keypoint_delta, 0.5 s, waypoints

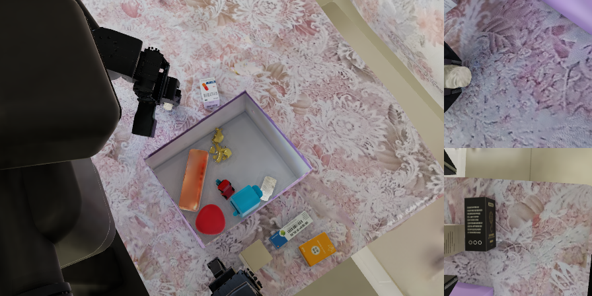R 29 861 -2, 8 99 9, -60 -2 80, 102. L -138 932 469, 8 98 20, -97 3 24, 26. Camera 955, 0 94 34, 100 0 0

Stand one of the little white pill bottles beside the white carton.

R500500500503500496497500504 L502472556533496376484493396
